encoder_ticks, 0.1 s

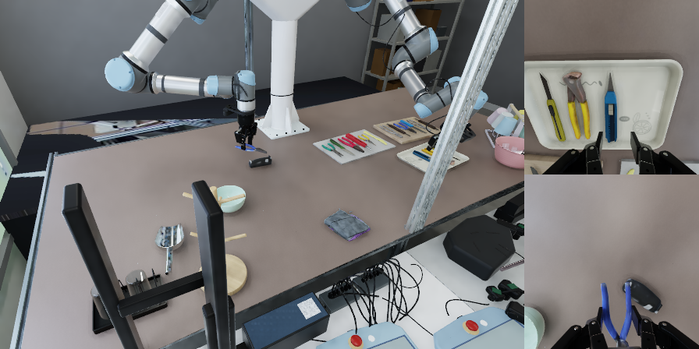R joints 38 -93 125 -86 114 -148, 350 -388 139, 0 -1 -100, -48 88 0, 49. L joints -64 -137 -48 -85 -140 -20, 682 460 80, -34 -1 -94, 3 -100 0, 46. Camera 1445 -870 789, -74 38 -56, 45 89 0
2481,992,3473,1064,3345,365,49,1316,489,1503,1079,460,1821,46

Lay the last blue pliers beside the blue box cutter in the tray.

2429,1184,3434,924,3314,391,9,1316,489,1503,1079,460,1821,47
